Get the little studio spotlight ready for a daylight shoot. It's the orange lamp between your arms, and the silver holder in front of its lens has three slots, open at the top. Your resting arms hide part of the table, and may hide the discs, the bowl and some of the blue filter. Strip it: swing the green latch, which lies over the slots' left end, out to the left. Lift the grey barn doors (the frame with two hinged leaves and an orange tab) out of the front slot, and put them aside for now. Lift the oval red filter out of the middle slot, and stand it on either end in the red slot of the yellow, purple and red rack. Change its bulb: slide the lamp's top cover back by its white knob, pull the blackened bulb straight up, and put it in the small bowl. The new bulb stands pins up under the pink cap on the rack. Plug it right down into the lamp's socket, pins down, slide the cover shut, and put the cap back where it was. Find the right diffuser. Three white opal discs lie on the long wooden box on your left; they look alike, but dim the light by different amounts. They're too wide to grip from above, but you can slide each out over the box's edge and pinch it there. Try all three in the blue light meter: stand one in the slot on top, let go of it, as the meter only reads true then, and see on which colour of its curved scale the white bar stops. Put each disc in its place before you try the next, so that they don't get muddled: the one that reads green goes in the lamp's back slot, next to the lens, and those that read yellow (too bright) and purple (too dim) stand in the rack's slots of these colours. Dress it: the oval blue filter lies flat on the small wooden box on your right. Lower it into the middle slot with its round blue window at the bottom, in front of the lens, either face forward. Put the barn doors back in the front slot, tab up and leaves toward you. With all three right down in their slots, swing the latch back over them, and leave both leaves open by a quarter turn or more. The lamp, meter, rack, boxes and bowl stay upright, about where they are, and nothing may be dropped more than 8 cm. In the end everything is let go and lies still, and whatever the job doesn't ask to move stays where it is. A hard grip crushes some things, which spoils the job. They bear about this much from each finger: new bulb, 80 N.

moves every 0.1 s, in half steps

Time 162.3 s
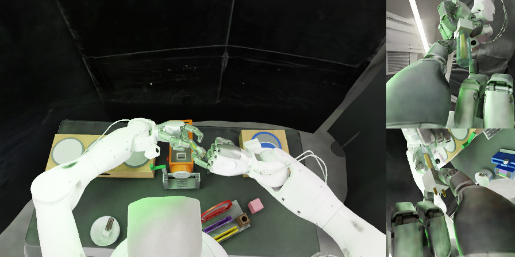C562 R510702330441554560571570507020e607674250 L502708340560467427579537549037e405702297

L502500499500502503461
L500500500500500500461
L501504502501498502486
L501504502501500502486
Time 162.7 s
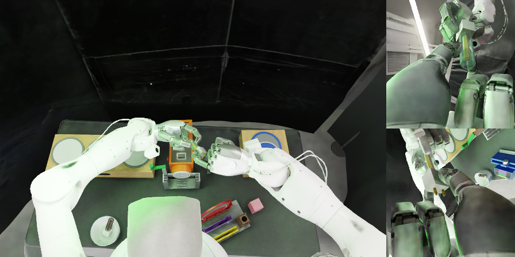C562 R510702330441554560571570507020e607674250 L502708340560467427579537548017e405702297

L503504500501500502486
L503504500
L501504502
L501504502
L501504502
L501504502
L503504500
L503504500
L501504502
L501504502
L501504502
L501504502
L503504500
L503504500
L501504502498498501514
L501504502498498501514
